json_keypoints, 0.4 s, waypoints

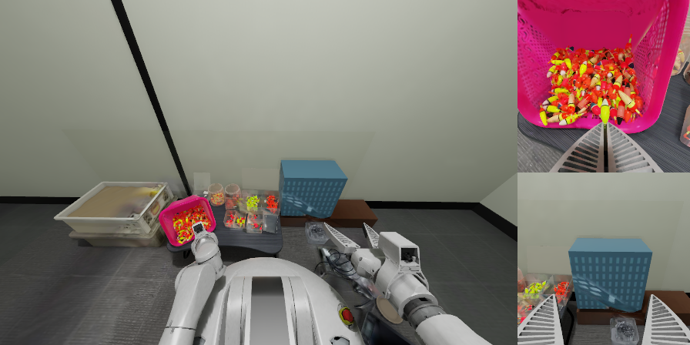R 335 -263 306, 93 0 -36, -1 -100 0, 119. L 459 310 53, 64 42 -64, 55 -83 1, 0. Base. Camera 41 24 745, 81 0 -59, 0 -100 0
{"right": {"points": [222.8, -262.3, 349.5, 335.1, -193.3, 306.4, 334.4, -332.3, 306.1]}, "left": {"points": [381.7, 259.4, 130.0, 464.5, 301.3, 53.2, 453.2, 318.4, 53.1]}, "base": [0.0, 0.0, 0.000]}

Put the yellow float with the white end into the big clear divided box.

{"right": {"points": [223.1, -262.3, 349.6, 335.4, -193.3, 306.4, 334.7, -332.3, 306.1]}, "left": {"points": [393.0, 143.3, 166.5, 480.8, 158.8, 85.4, 475.1, 178.3, 85.6]}}
